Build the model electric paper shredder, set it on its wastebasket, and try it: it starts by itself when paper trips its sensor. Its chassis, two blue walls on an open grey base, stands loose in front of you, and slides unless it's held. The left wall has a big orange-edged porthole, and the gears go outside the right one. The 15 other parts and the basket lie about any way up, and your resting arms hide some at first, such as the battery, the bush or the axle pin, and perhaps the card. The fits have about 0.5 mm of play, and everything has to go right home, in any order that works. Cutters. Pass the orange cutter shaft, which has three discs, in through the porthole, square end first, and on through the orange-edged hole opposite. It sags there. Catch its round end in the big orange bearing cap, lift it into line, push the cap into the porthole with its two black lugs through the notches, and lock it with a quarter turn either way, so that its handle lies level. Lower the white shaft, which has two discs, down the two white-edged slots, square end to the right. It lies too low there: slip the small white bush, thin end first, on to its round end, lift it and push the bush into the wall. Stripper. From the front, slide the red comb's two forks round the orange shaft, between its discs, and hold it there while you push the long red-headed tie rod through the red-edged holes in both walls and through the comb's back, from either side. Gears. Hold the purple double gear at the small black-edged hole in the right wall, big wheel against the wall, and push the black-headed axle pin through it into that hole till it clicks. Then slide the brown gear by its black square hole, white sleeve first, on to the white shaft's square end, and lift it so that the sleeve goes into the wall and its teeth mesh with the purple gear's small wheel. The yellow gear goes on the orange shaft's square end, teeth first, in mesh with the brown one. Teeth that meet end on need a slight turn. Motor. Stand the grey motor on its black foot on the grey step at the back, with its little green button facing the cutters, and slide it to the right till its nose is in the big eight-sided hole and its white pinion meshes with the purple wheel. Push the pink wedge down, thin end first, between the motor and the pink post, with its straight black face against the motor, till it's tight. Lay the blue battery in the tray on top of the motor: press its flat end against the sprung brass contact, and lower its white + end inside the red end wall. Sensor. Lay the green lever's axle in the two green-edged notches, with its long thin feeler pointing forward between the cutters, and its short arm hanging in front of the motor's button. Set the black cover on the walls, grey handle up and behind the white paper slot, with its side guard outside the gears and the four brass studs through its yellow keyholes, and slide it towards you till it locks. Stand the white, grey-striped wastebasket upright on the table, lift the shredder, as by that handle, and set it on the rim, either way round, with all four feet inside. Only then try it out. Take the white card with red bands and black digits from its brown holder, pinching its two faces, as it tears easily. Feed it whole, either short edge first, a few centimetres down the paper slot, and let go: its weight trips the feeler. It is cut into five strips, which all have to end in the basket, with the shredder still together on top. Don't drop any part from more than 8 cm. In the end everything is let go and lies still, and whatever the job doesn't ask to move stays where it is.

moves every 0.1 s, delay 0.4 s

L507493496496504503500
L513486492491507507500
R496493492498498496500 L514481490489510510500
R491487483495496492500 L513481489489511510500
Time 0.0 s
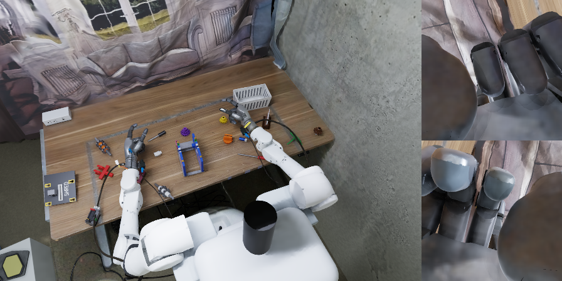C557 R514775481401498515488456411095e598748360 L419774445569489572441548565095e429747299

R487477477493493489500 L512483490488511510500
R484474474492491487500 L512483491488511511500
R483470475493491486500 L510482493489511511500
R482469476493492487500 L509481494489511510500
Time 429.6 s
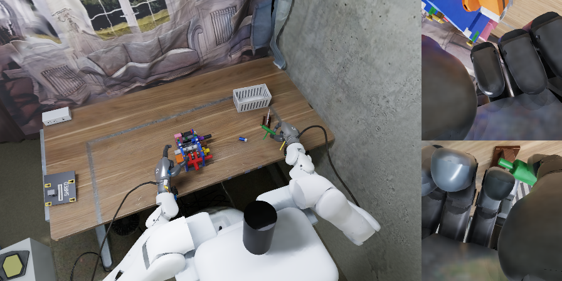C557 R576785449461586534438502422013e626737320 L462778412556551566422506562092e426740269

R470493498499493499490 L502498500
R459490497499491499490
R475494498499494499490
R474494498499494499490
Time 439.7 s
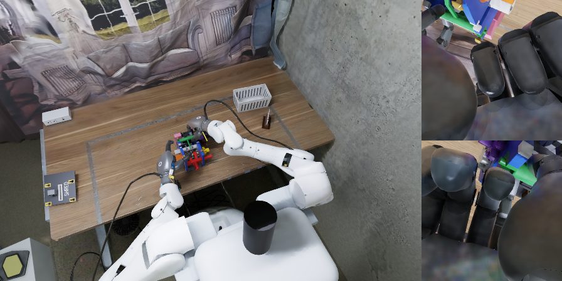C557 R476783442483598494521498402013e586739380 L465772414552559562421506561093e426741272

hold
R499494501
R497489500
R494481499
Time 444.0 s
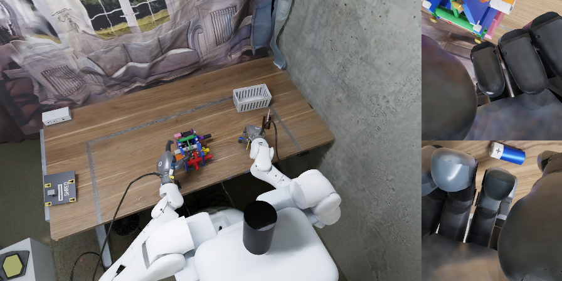C557 R541797449471594516446497416028e601754337 L465772414552559562421506561093e426741272

R502502500
hold
hold
hold
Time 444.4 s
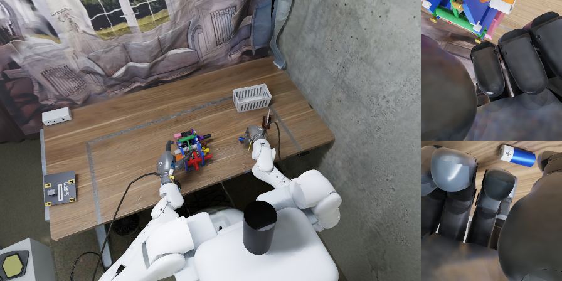C557 R543798449471594516445497417028e600754335 L465772414552559562421506561093e426741272

hold
R504507507500498500500
R505512512500497500500
R507509511
R505508509500498499500
R501508508
R501509507501498500500
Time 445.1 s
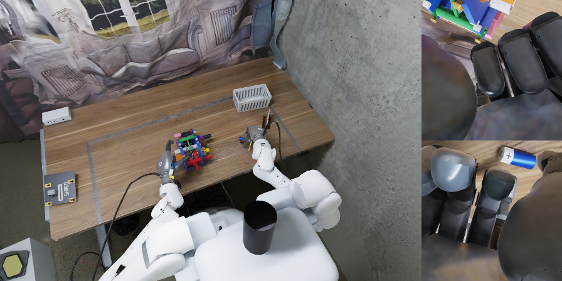C557 R544801451470594515446497416028e600754335 L465772414552559562421506561093e426741272

R500507506
R499507503
R498507502
R497507502
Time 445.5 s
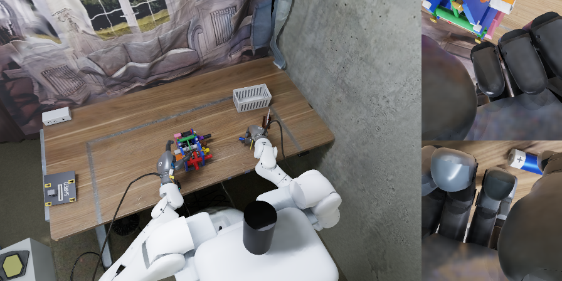C557 R545804454470594515448497414028e600754336 L465772414552559562421506561093e426741272

R496507501
R497504500
R497501500
R497501500
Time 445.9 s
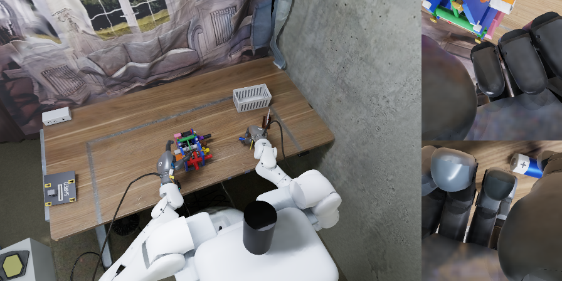C557 R545807455470594515448497414028e599754336 L465772414552559562421506561093e426741272

R497501500
R498501499
R498501499
hold
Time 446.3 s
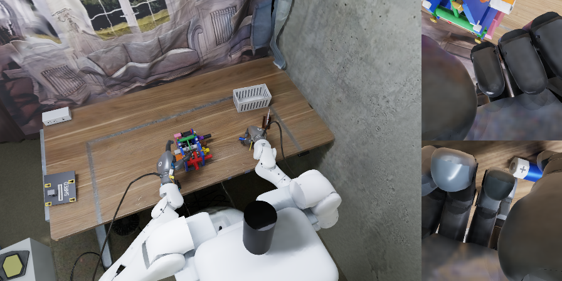C557 R545808456470594516448498414028e599754336 L465772414552559562421506561093e426741272

hold
R499500499499499500470
R499500499499499500470
R501499501500500499490
R501499501500500499490
R501499501500500500490
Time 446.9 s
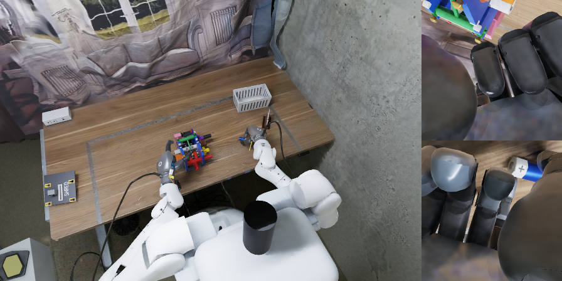C557 R544808455470594515449497414013e599754336 L465772414552559562421506561093e426741272

R502500501
hold
hold
hold
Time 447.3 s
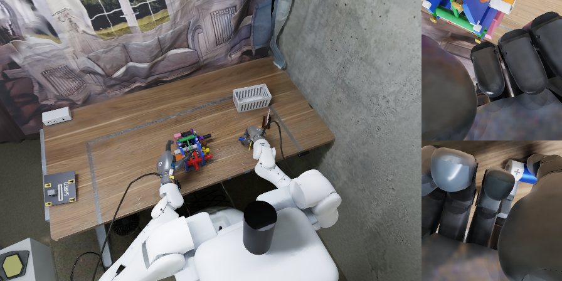C557 R543808455470594514449497414013e599754336 L465772414552559562421506561093e426741272

hold
R500486500
R500473500
R487469504501496501490
R474472507500492502490
R470476507499491502490
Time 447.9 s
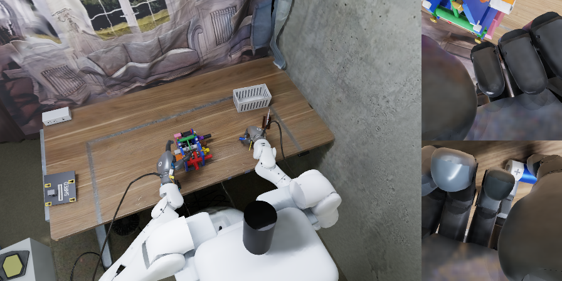C557 R544807455470594514449497414013e600754337 L465772414552559562421506561093e426741272

R468478506500492502490
R465481504500492502490
R462483502500492501490
R473487502501494501490
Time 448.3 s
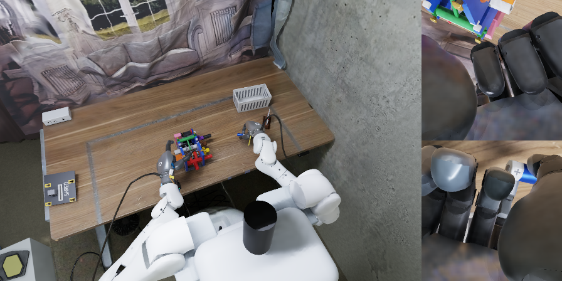C557 R536796457467594511457495410013e600753343 L465772414552559562421506561093e426741272

R473488501500494501490 L498497506497501499500
R469488499500494500490 L497494512493502498500
R462484500500493500490 L495486518492503499500
R472489500500495500490 L495483515496502499500
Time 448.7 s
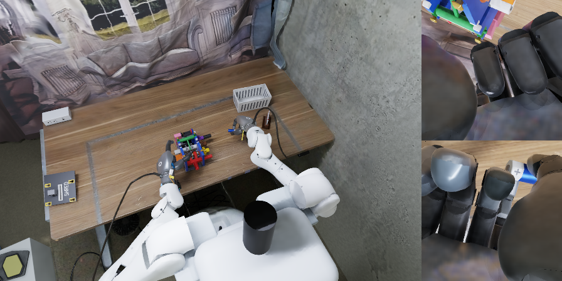C557 R526791458465593508465495407013e598752349 L465772414552559562421506561093e425741274

R473489500500495500490 L495483514496502499500
R469488498500494500490 L496488513492503498500
R462485497500493500490 L495485516491503498500
R472488499500494500490 L494483515496502499500
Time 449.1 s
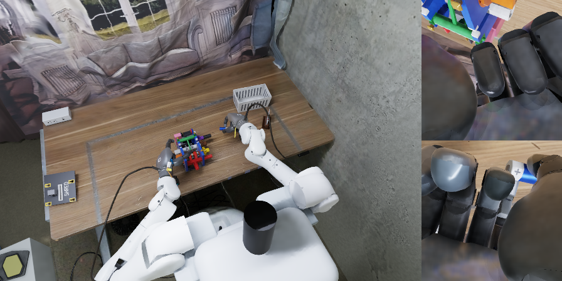C557 R514786458465594505472495404013e594752354 L465771418555564553423514562093e423741279

R472489498501494499490 L496484514496502499500
R469488497501494498490 L497490512492503498500
R461486495500492499490 L495489515491503498500
R472489497500494500490 L494488513495502499500
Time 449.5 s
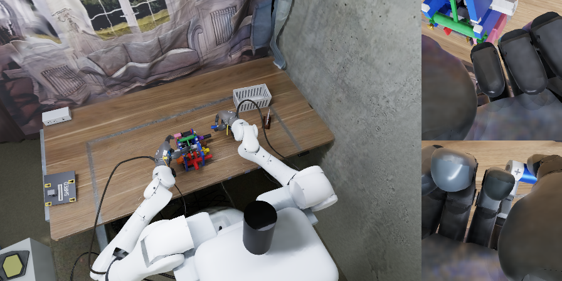C557 R503782457465594502480495402013e589751360 L464768421559568543426524563093e420739288

R473489497501494499490 L495490512494502499500
R468489495501493497490e486491520 L497495511491503498500
R461486493501491497490e481489523 L496492514491503498500
R473489496501494498490 L496491513495502499500
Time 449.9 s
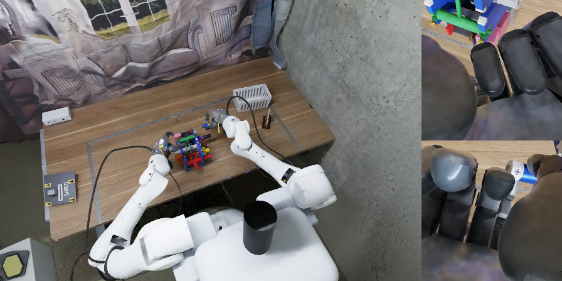C557 R492778456467594500488496401013e584749366 L463766425563570533430534563093e417737298

R473491495501493497490 L496493513493502499500e489479528
R468493493501490495490 L497497512489503497500e487472534
R467491493502490495490 L491493515490503499500
R482501494503490494490 L489493519489504499500
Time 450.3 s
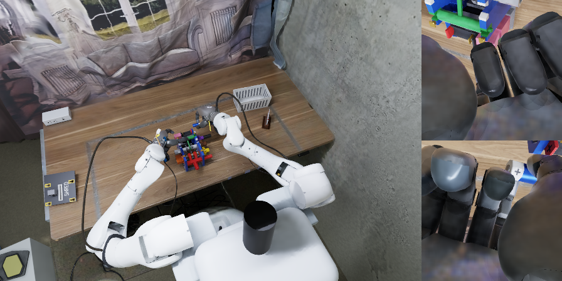C557 R481774454470595499496497400013e578746372 L462765428566572522433543561093e414731309

R495511494503489492490 L493497519486505497500
R501519496501493494490 L492499522484505497500
R501519499 L492499523484505497500
R500512499 L492501524485505497500
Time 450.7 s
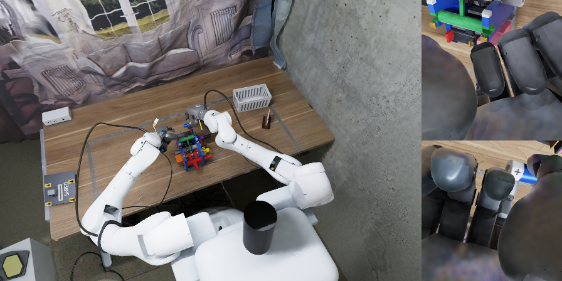C557 R471772452477597498509500400013e574743377 L462766430571571505439557556093e411722321

R499506498 L492502523487504498500
R498501498 L494501518491503499500e512470532
R498500499 L496501515493502499500e512476525
R498499499 L495501513494502500500
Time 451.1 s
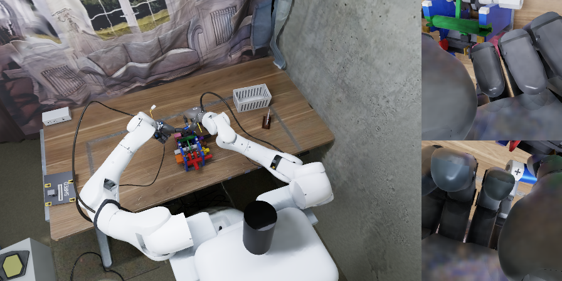C557 R472779451483598497515500401013e575743378 L461768437575564483448573545093e412709336

R498499499 L496501511495501500500
L498501509496501499500
L498502508496501499500
L498503508496501500500
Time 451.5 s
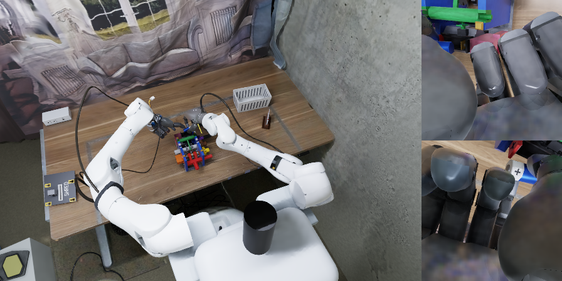C557 R471779451483598497515500401013e575743377 L459770442575560473451579537093e416700347

L499503509496502500500
L500501506497501500500
L500500503
hold
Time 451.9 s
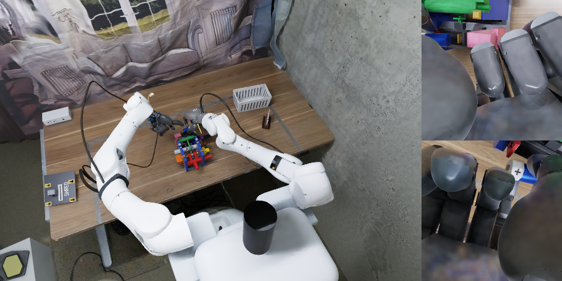C557 R471779451482598497515500401013e575743377 L458771445575557468452581533093e421697353

hold
hold
hold
hold
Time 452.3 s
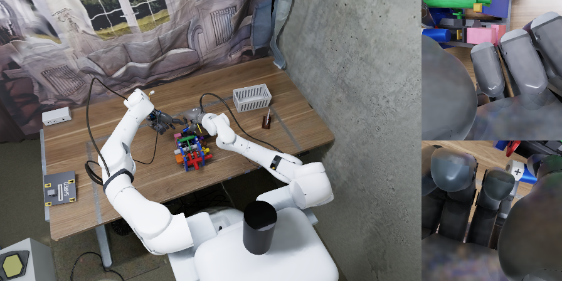C557 R471779451482598497515500401013e575743377 L458771446575556466453582532093e425695356

R505498504 L503500496506504501460
R510496508 L506501493513508503460
R518493514 L506502489515509503460
R520492516 L505503488515509503460
R514494512 L504502489515509504462
R506497505 L504502489515509504487
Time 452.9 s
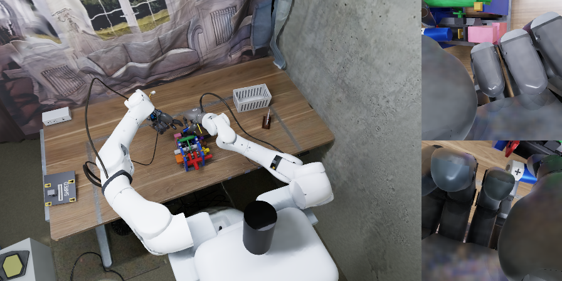C557 R472779452482598497516500401013e576743378 L459771446572561467453578541051e421697352

L504502489515509504500
L504503490515509504500
L504503490515509503500
L504503490514509503500
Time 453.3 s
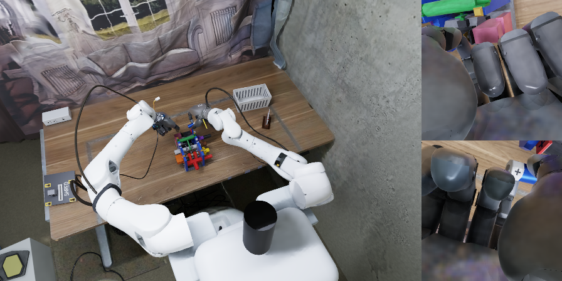C557 R477777456482598497515500401013e579742379 L461771443564572473455564563000e412702341

L503503490514509504500
L503503491515509504500
L504505490514509504500
L503508489513508504500
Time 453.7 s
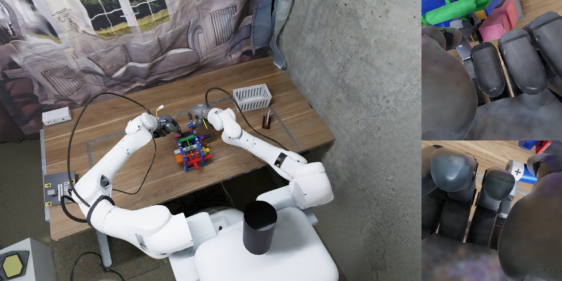C557 R477776456482598497515500401013e579742379 L463772440557580482461546580000e407706331

L504508490514508503500
L503509490514509503500
L501509492508505502500
L500510495
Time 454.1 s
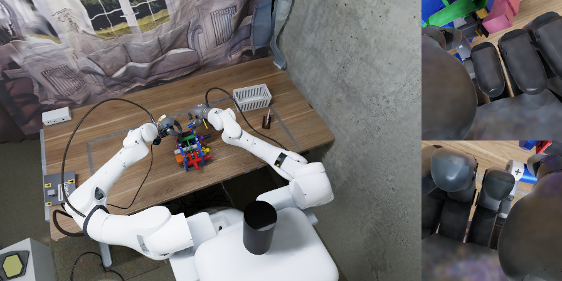C557 R477776456482598497515500401013e579742379 L465772439550587493470525592000e403708322

L500508498501501500500
L501508499502502500500
L500509499
L500506499
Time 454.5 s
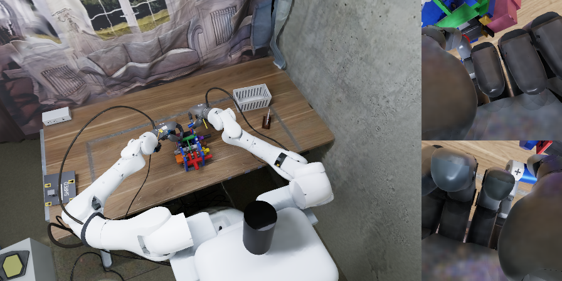C557 R477776456482598497515500401013e579742379 L465774436547588501477512597000e402709317

L501503499
hold
hold
L501502500
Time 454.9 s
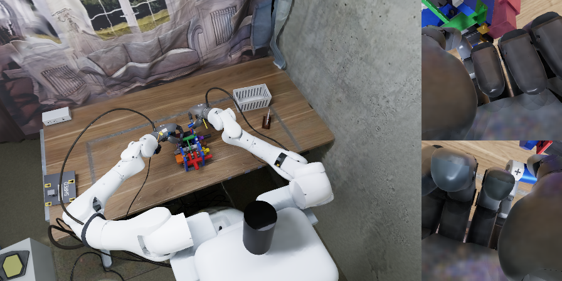C557 R477776456482598497515500401013e579742379 L465777436547588501478510597000e403710317

L501503500
L501504499500499501500
L501504499
L502503499
L502504499
L501504500
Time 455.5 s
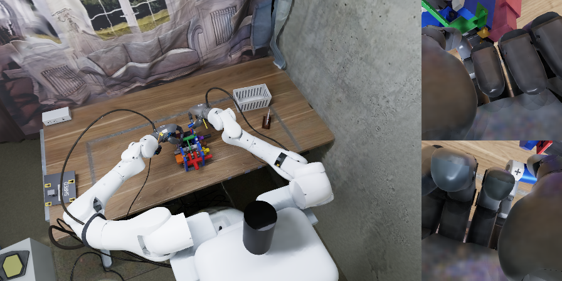C557 R477776456482598497515500401013e579742379 L465778436546589502477510597000e403711317

L501504500
L501503500
L500503500
L500504499
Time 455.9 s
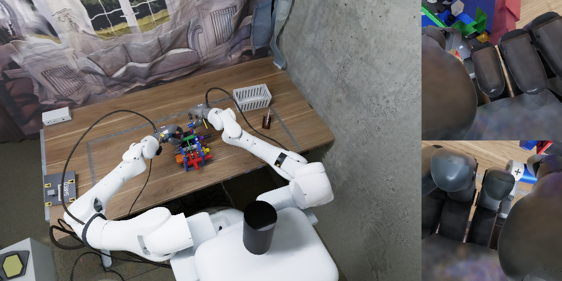C557 R477776456482598497515500401013e579742379 L466779436546589502477510597000e403711317

L500504499
L501503499
L501502499
L501502499
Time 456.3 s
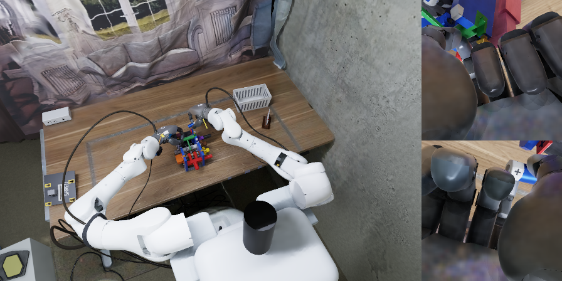C557 R477776456482598497515500401013e579742379 L466780436546589502477510597000e403712317

L501502499
L501502499
L500500500
hold
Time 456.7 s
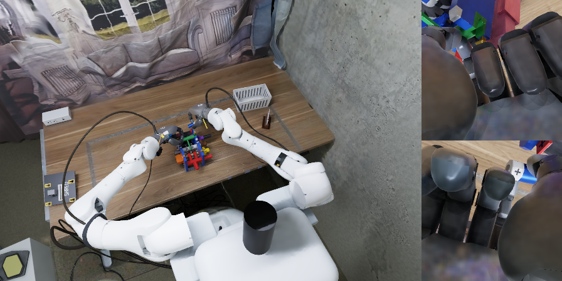C557 R477776456482598497515500401013e579742379 L466780436546589502477509597000e403712317

L500499500
L499498499
hold
hold
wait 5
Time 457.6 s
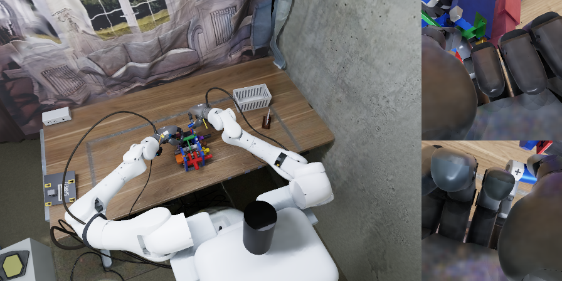C557 R477776456482598497515500401013e579742379 L466780436546589502477510597000e403712317

L499499502
L499499502
L499499503
L499499503
L500497503
L500495502
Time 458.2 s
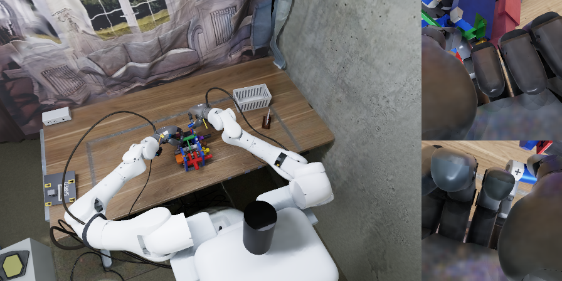C557 R477776456482598497515500401013e579742379 L465780436546589502477510597000e403712317

L500492502
L501489501
L500487501
L500487501
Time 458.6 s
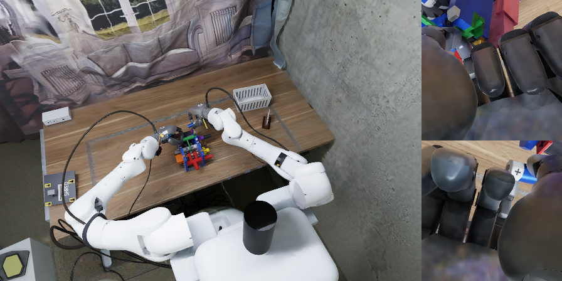C557 R477776456482598497515500401013e579742379 L465780436546589501477510597000e403711317

L500491501
L500496501
hold
hold
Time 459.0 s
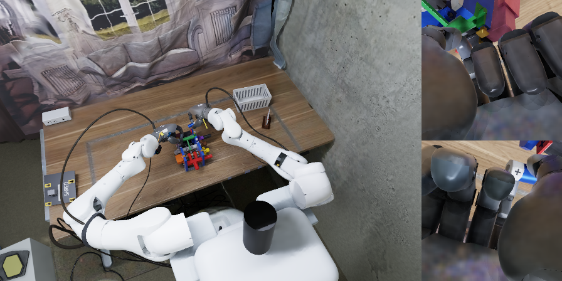C557 R477776456482598497515500401013e579742379 L465776436546589501477510597000e403710317

hold
L497492500497498499540
L493486500494496498540
L493485504490493497540
L494490507487491497540
R495502496 L498493508485491496540
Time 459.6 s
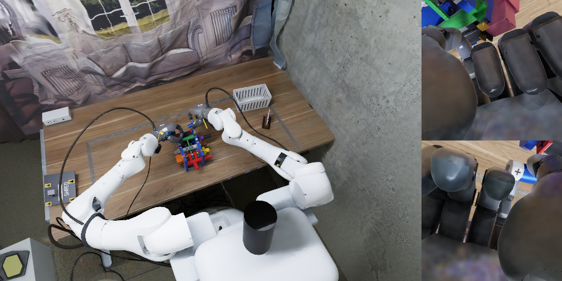C557 R477776456482598497515500401013e579742379 L465775436547588500476513596014e402709317

R490505492 L498493510485491496532
R483508486 L497493511485491496517
R482508485 L498494511487491496506
R487506489 L499495510492494497500
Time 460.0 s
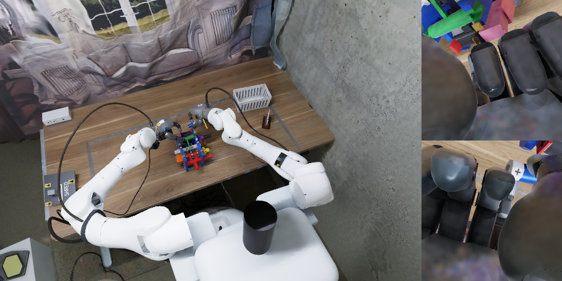C557 R477776456482598498515500401013e578742378 L462773436552585489467532589077e403707322

R494503495 L499496509490494497500
R498501500 L498498508486492496500
L497497511485490496500
L498498512485491496500
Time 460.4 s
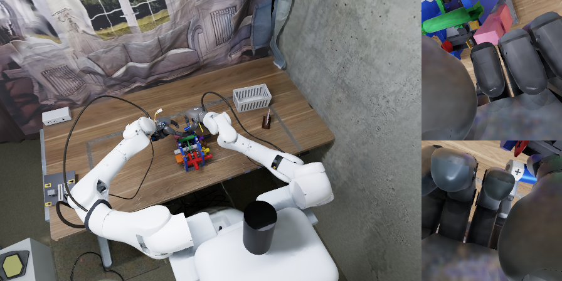C557 R471779451482598497515500401013e576743377 L461772439558579480459549577092e406705331

R498499500 L498498512485491496500
R498499500 L498498512486491496500
L499498509490494497500
L499499508491495498500
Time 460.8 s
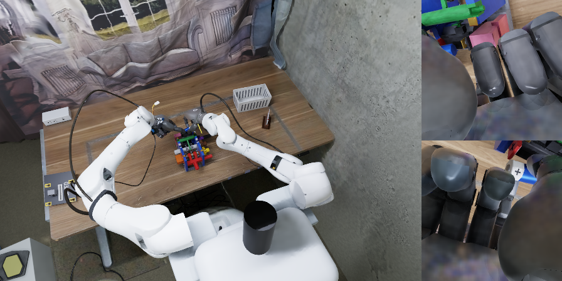C557 R472779451483598497515500401013e575743377 L460772441566570471455567559092e411702340

L498500507490495498500
L497500509490494498500
L498499507494496499500
L500499504
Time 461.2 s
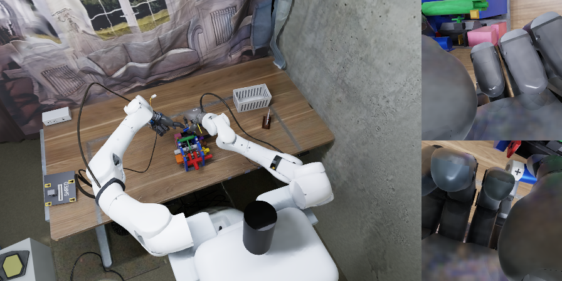C557 R471779451482598497515500401013e575743377 L459771444572561467453578542092e419698350

hold
hold
hold
hold
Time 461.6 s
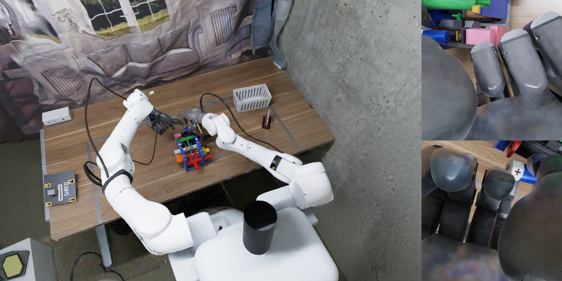C557 R471779451482598497515500401013e575743377 L458771446575556466453582532092e424695356

hold
hold
R501502499501503498490
R502504498502505495490
R500504496501503497490
R499503497
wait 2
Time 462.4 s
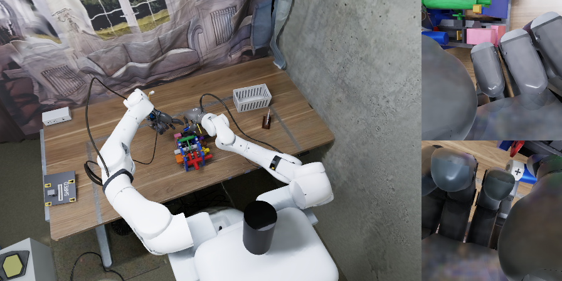C557 R472779452485599500511501401013e574743377 L458771446575556466453582532093e425695356

hold
R501502500
R501503500
R501504500
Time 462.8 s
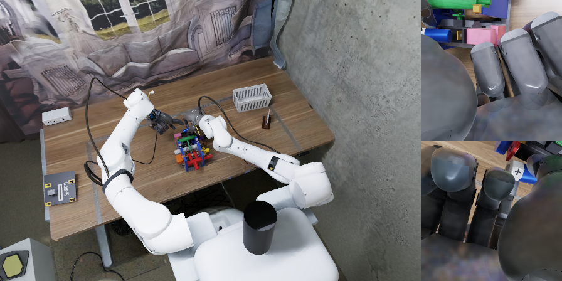C557 R471780451486599500511502401013e573743377 L458771446575556466453582532093e425695356

R501505500
R501505500
R501505500
R499503499
R497501499
R496501498
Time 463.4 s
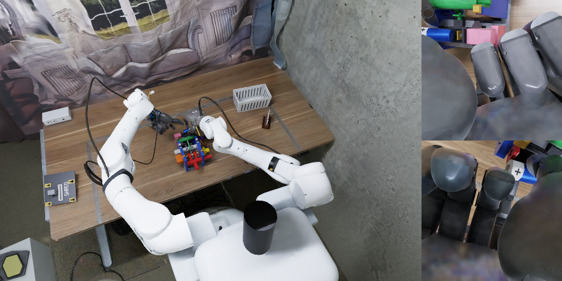C557 R472782451486599500511502401013e573744377 L458771446575556466453582532093e425695356

R496501498
R496501498
R495501498
R496501498500499501490
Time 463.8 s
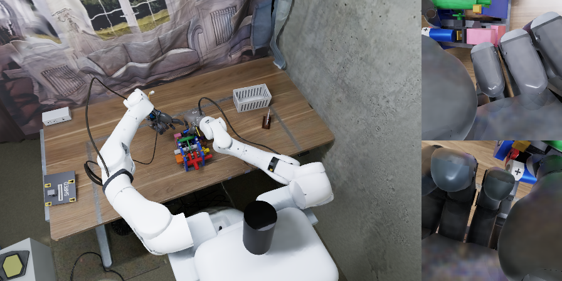C557 R471782451486599500511502401013e572744376 L458771446575556466453582532093e425695356

R497502498499499503490
R499503498498499505490
R500504498498499505490
R500504498498499504490
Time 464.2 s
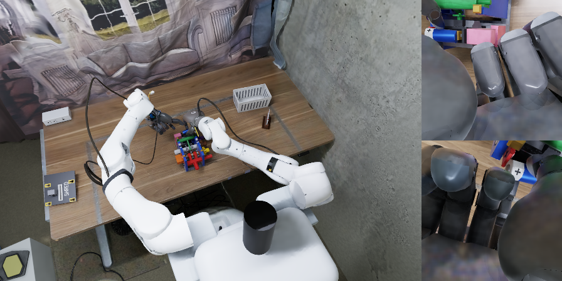C557 R470782451485599500510502401013e572744376 L458771446575556466453582532093e425695356

R501505499498500504490
R501504500498500505490
R501504499498500505490
R502504500498500504490
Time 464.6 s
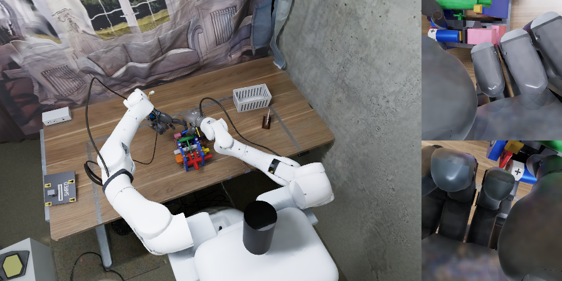C557 R470784450479598498511500401013e574745374 L458771446575556466453582532093e425695356

R502505500498500504490
R502504499
R502504499
R502504499
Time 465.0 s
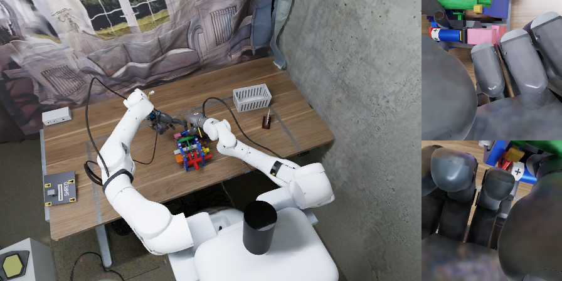C557 R469784450472596495511498401013e575747372 L458771446575556466453582532093e425695356

R502504499
R502504499
R502504499
R502503499
